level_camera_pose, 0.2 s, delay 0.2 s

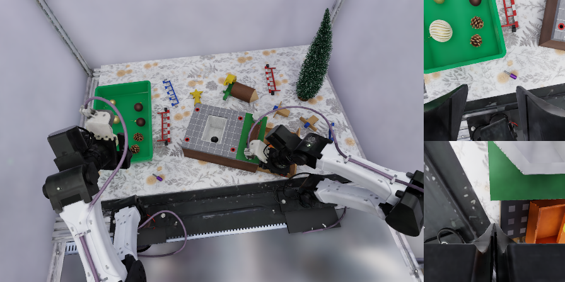R 203 817 297, -35 93 11, 26 -1 96, 0. L -290 630 290, 7 66 75, 100 -1 -8, 63. Camera 881, -2 89 46, 100 2 0
R551704324465593511526499596000 L427657322507566575600499492063

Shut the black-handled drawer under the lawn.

R551705324464593510525500597000 L427657322507566575600499491064
